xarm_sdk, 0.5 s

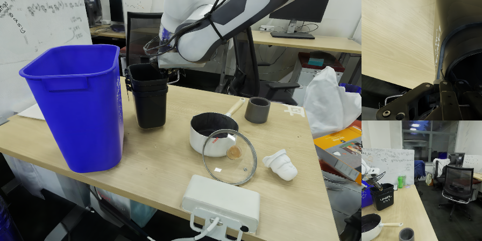R 855 75 200, 50 -15 -85, 39 92 7, 4. Camera 259 506 465, 64 -55 -53, -64 -77 2
arm.set_servo_cartesian([855.0, 75.1, 200.4, 175.5, 31.2, 154.7])
arm.set_gripper_position(35)

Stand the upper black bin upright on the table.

arm.set_servo_cartesian([856.4, 75.7, 237.9, 175.6, 31.4, 154.7])
arm.set_gripper_position(0)
